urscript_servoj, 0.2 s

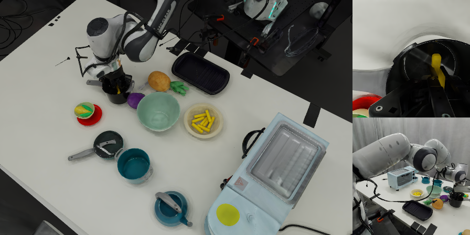R joints -13 64 8 -64 -9 127 -50, 751 -109 44, -1 0 -100, -71 71 0, 10. Camera 995 513 981, -31 -34 -89, -74 67 1
servoj([-0.2287, 1.1233, 0.1326, -1.1087, -0.1484, 2.2212, -0.8645])
rq_move(226)

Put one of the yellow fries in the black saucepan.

servoj([-0.2279, 1.1233, 0.1321, -1.1087, -0.1484, 2.2214, -0.8654])
rq_move(248)
